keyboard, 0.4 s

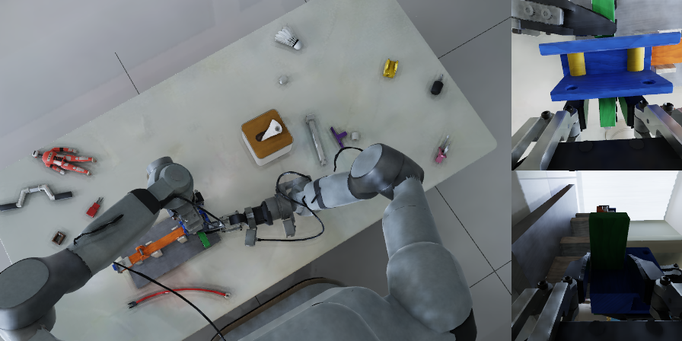R -145 1285 159, -97 0 -26, 0 -100 1, 42. L -174 1289 212, 1 100 1, -87 1 -49, 29. Camera 1365, 0 97 24, 100 0 0

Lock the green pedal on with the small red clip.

L> d1 x1
